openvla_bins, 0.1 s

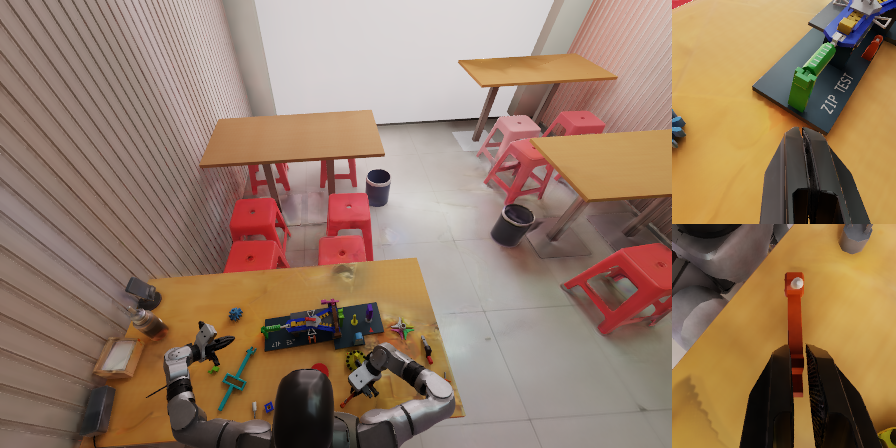R 58 534 906, -52 82 24, -63 -56 54, 7. L -347 381 957, 69 -8 71, 66 47 -59, 0. Camera 1085, -3 -67 -74

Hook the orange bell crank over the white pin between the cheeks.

128 128 128 128 128 128 0 128 128 128 128 128 128 0
